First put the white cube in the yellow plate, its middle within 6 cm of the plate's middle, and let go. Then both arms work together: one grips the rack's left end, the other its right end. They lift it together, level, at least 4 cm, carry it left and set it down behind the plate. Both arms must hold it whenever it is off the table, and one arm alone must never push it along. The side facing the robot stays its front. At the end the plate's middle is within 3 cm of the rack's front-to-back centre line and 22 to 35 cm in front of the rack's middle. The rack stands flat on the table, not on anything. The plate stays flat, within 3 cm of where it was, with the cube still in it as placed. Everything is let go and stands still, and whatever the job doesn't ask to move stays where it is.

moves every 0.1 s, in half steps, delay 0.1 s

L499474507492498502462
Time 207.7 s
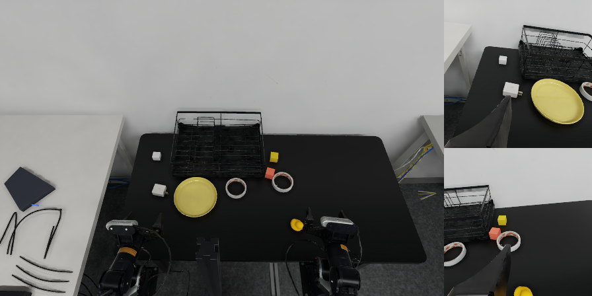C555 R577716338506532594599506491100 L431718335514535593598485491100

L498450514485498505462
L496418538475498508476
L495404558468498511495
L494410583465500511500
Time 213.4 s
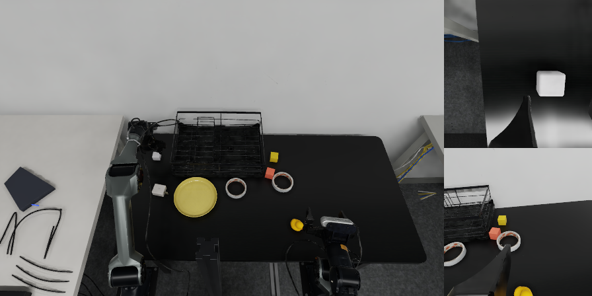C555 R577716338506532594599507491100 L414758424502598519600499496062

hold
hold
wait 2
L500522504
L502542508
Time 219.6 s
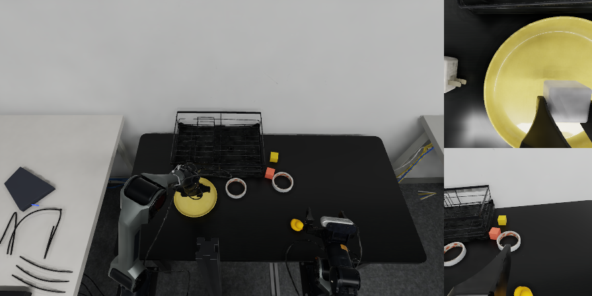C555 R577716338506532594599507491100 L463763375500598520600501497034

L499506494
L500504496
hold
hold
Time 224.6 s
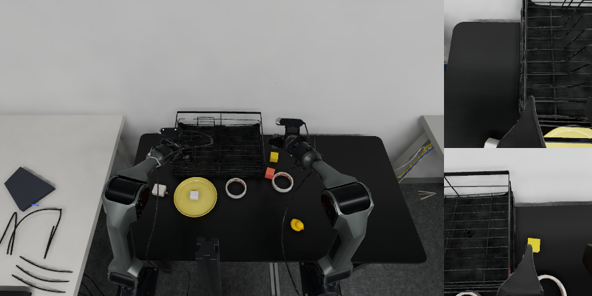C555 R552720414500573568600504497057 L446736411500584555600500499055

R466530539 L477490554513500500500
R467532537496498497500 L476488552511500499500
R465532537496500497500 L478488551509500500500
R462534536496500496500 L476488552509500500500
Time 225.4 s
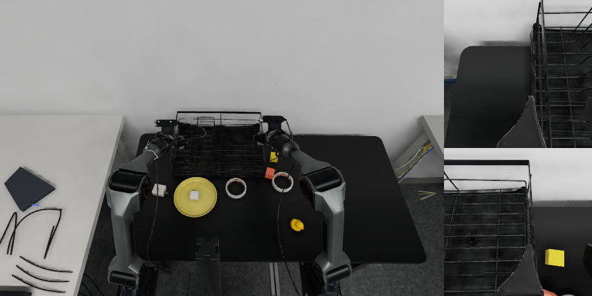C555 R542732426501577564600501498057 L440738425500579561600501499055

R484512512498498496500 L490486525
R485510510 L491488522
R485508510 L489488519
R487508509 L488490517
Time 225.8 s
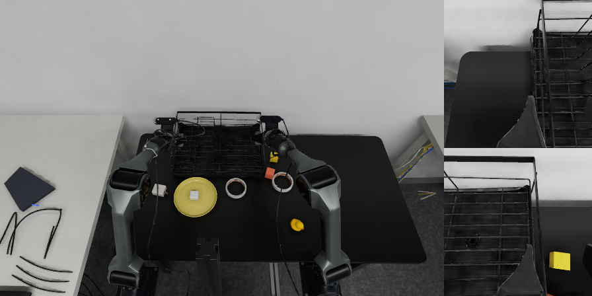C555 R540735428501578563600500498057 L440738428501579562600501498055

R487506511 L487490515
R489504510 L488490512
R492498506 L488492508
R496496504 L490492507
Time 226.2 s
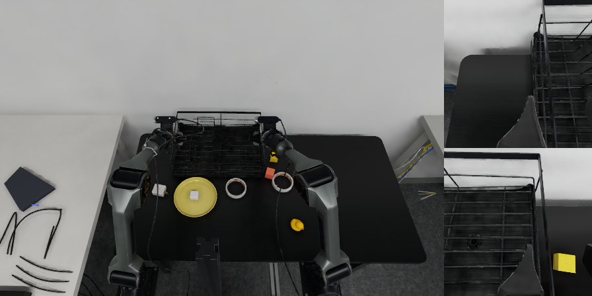C555 R538737429501578562600500498057 L439737429501578562600500497055

R497494504 L491492504
R497494504 L491492504
R497494504 L491492504
R497494504 L493492504
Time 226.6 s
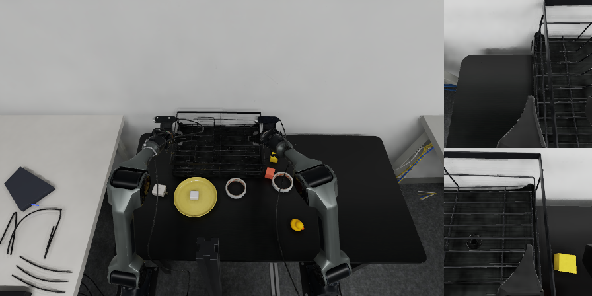C555 R538737429501578562600500498057 L439737430501578562600500498055

R496494502 L496494502
R498496501
hold
hold
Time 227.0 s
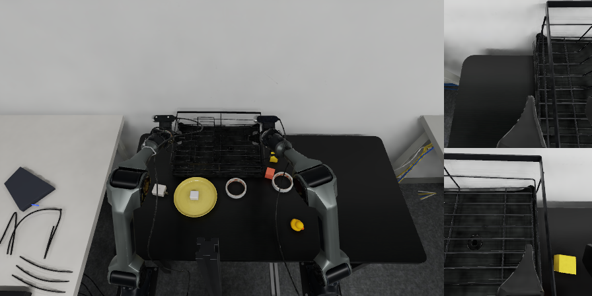C555 R538737429501578563600499499057 L438737430501578562600500499055

hold
R501510511 L498510510
R501522520504500498500 L499520521
R501538533506500499500 L501538533
R502548544509500500500 L500552540
R499542543510500502500 L501550538
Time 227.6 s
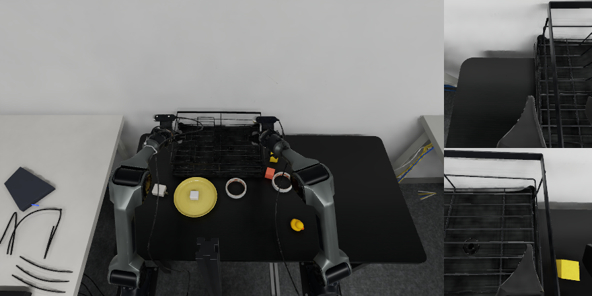C555 R537741432503577564600498498057 L438740433501578562600500499055

R498532537510498502500 L500540531
R501516524508500503460 L502522521502500499460
R503504516506500504460 L502508513502500499460
R504498509504500503460 L501500506502500499460
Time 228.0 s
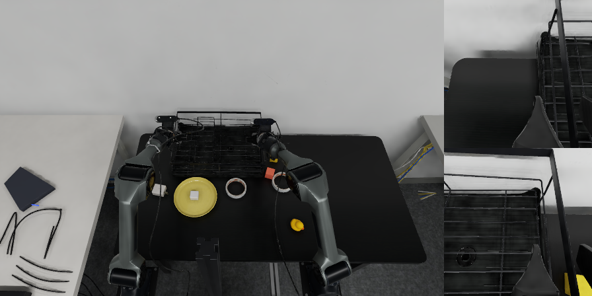C555 R536747437503575566600497499033 L438747438500579561600500499031

R505496506504500503477 L502498504502500499478
R503496505504500503493
R500496504
R499498503
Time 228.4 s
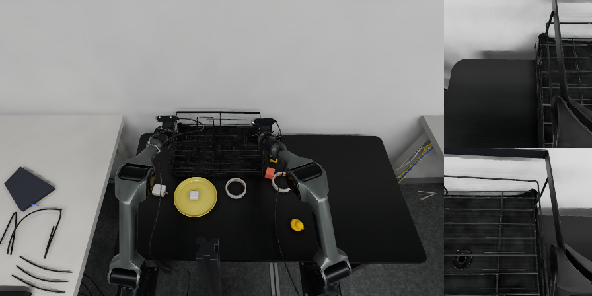C555 R537747437503574567600497499002 L438747438501579562600500499002

R499498503
R499486507 L501490506
R499474512 L502476513
R500452518 L502456517
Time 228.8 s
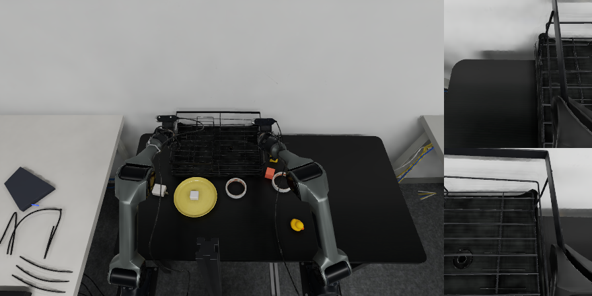C555 R537747437502574567600498499002 L438747438501579561600500499002

R502432521 L501436520
R501414520 L502418517
R501396520 L503400514506500499498
R502386517507500501499 L503390514511500499498
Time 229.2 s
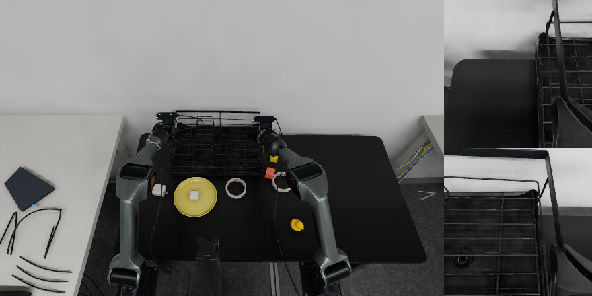C555 R537746438502577564600498499002 L438745439500582557600501499002

R502380517510500502499 L503384514513500500498
R503392510513500503499 L504392509515500499498
R503404505515500504499 L505404506518502500498
R503416501515500504499 L505414502518502500498
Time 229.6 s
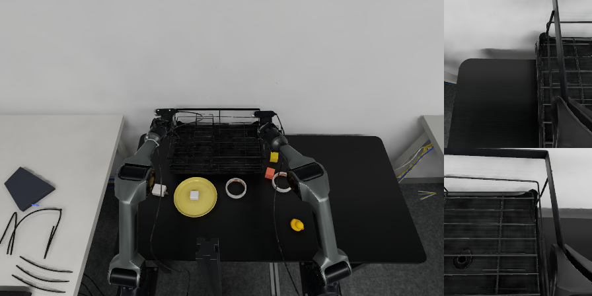C555 R537739438503578562600497500002 L437739438500583555600500500002

R502426499513500505499 L505424502517502498498
R501430506513502505499 L504430509517502498498
R500430513515502504499 L504430513518502500498
R502430517515500504499 L504428518520502499498
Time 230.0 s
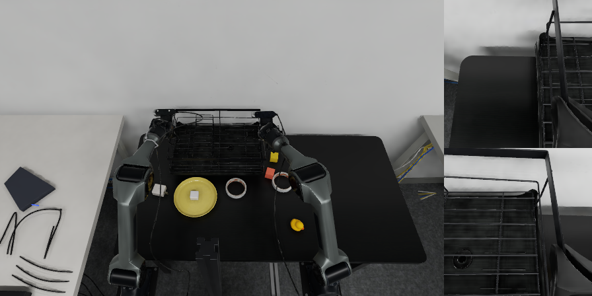C555 R537738436503579561600497500002 L437738436500584555600500500002

R502430517515500504499 L504426518520502499498
R502430517515502504499 L504426518518502500498
R502430517516502505499 L505426520518502500498
R501438515513502505499 L504436518518502500498
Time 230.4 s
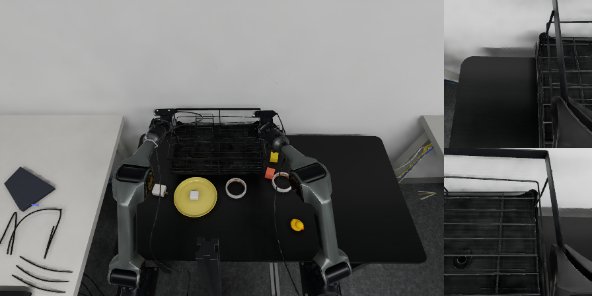C555 R537736436503578563600496500002 L438736436500583556600500500002

R500456513511502504499 L503454516513502500498
R500476509506502504499 L504474512509502500498
R500494504 L504490507
L502498504
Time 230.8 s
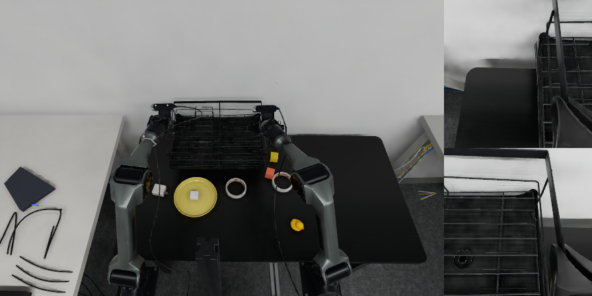C555 R537729438502574567600497500002 L438730438501579561600500500002

hold
hold
hold
hold
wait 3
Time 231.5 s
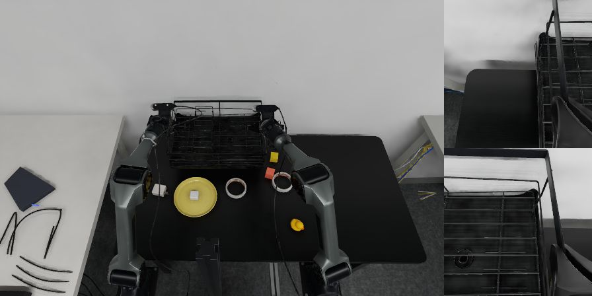C555 R537729438502574567600498499002 L437729438501579561600500499002

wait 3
R479500499 L479502499
R459500498 L457502499
R431500496 L434502497
R414504493 L417504494
R425502492 L427504492
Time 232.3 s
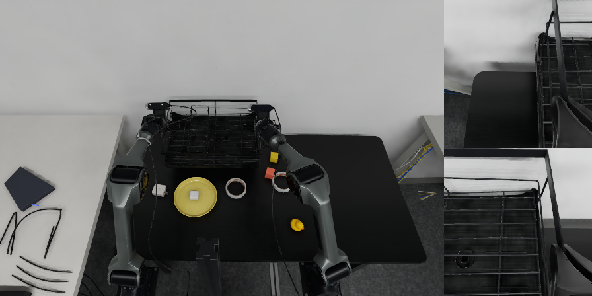C555 R530729439501574567600499499002 L431729439501578562600500499002

R427512492 L428512491
R428520493 L428522491
R442518495 L443526493
R464544495499498494499 L468550494
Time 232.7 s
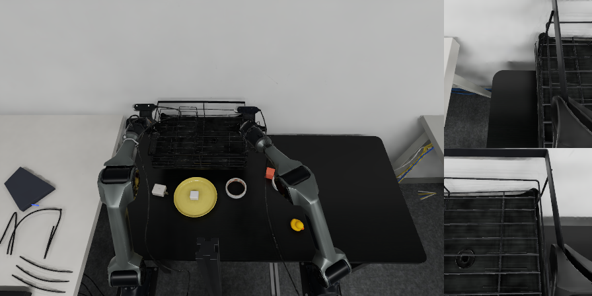C555 R517731438500574567600501499002 L417730439500578562600501499002

R488568495499498494499 L486576494
R504566498500498491499 L502576495
R507564496498498492499 L506574495
R505558497499498494499 L505566493
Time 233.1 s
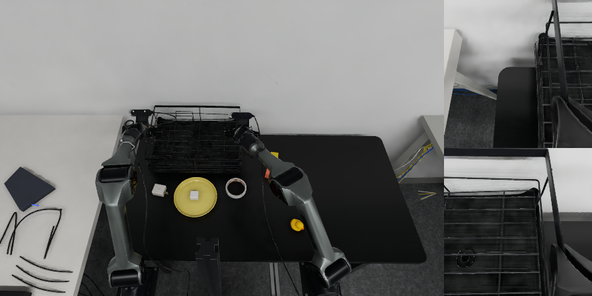C555 R513740438500574567600501498002 L414739438500578563600501499002

R507548496501498493499 L505554493
R506542495501498493499 L505548491
R505536493499498494499 L504542489
R507530492498498492499 L505540487494498496498
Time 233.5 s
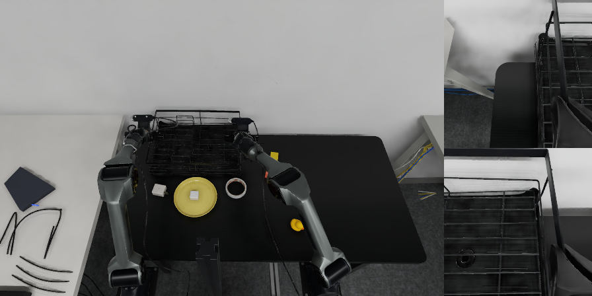C555 R513746438500574568600501498002 L414746439500577563600501499002

R506534490496498493499 L505538487495498498498
R507536488496498493499 L505540484492498497498
R507536488496498493539 L505540482492498497538
R506536486495498494539 L505538482492498497538
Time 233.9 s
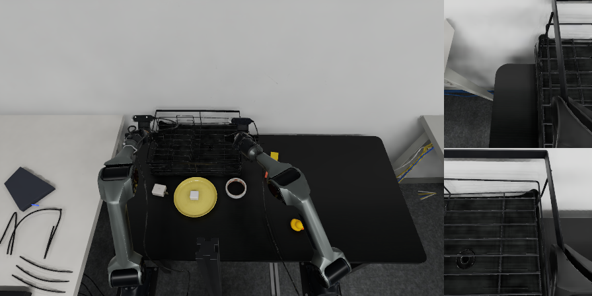C555 R513746438500572569600502498007 L413745439500576565600501499007

R507538483492494488528 L505544479489498496527
R508552476488492481508 L507564470481498494508
R509558473487492478500 L509574464477498494500
R509560473487490478500 L510570466479498493500
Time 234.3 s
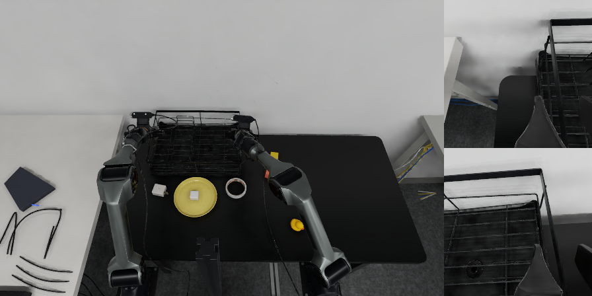C555 R513743440498570572600508495040 L413742441499572569600502499039

R509556473488492479500 L507560470481500494500
R508528462489494483530 L506514466487500497530
R505490455493496490530 L503468465495500498530
R498438441497498495518 L499422453500500500516
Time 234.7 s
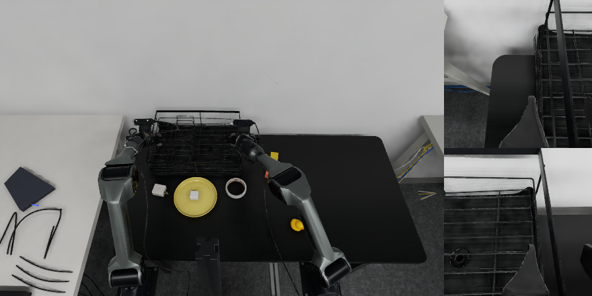C555 R515749436502574568600500497059 L414749435501579562600499499060

R491398433 L496386446
R491398437 L495390449
R493416445 L494408456
R497454466 L491446473
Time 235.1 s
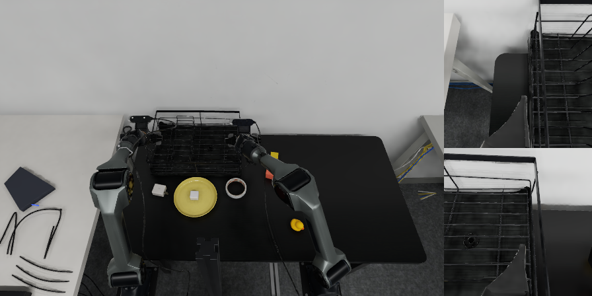C555 R514735427502573568600498499070 L416734428502578562600498498068

R500480482 L488474486
R500496491 L488488495
R499498494 L487490497
R497498495 L488488499
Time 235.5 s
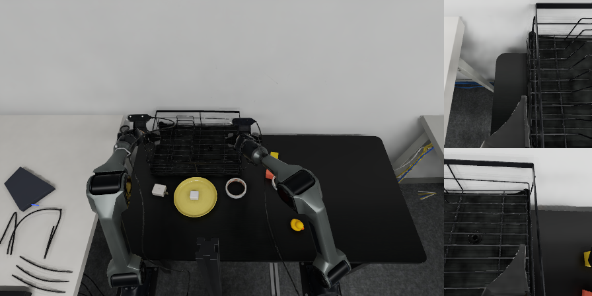C555 R514731424503573568600497499070 L416731425502578562600498498068

R497496495 L488488499
R497496495 L491490500
R497498495 L496492500
L497496499
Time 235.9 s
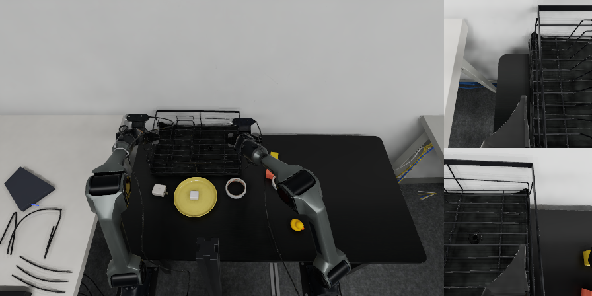C555 R514731424503573568600497499070 L415730425502578562600499499068

hold
hold
hold
hold
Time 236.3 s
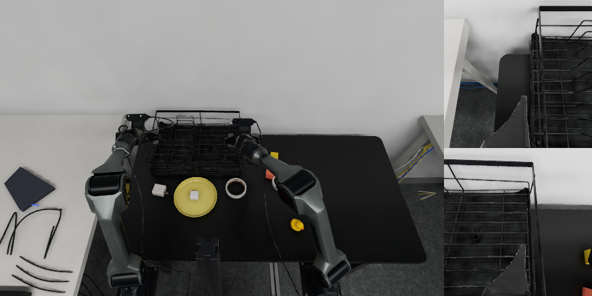C555 R514731423503573568600498498070 L415729425501578562600499499068

hold
hold
hold
hold
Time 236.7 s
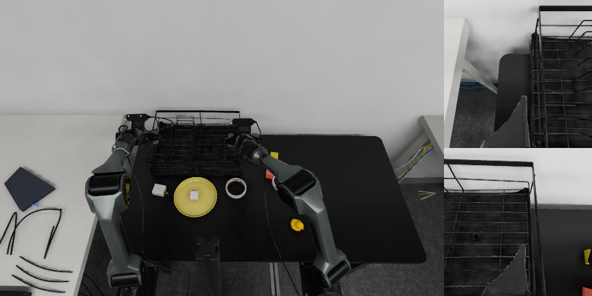C555 R514731423503573568600498498070 L415729425501578562600499499068

hold
hold
hold
hold
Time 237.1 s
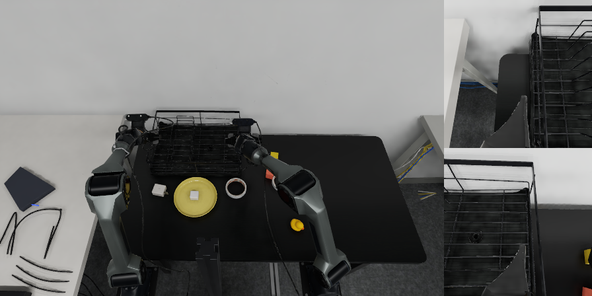C555 R514731423503573568600498498070 L415729425501578562600499499068

hold
hold
hold
hold
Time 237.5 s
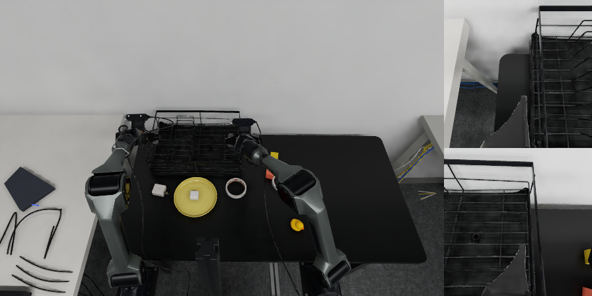C555 R514731423503573568600498498070 L415729425501578562600499499068

done
